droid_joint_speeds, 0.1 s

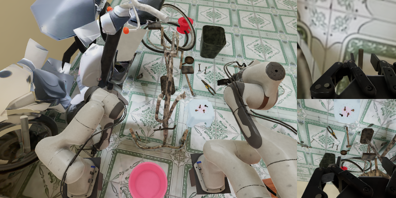R joints -5 -63 -6 -160 -3 127 -10, 351 -453 697, 50 -1 -87, 0 100 -2, 88. L joints -39 69 16 -136 -148 149 29, 213 401 33, 1 -5 -100, -100 5 -2, 41. Camera -183 11 1424, 53 -3 -85, -4 -100 1

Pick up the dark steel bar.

[0.00, 0.00, 0.00, 0.00, 0.00, 0.00, 0.00, 0.00, 0.00, 0.05, 0.00, 0.04, -0.01, -0.01, 0.00, 0.54]
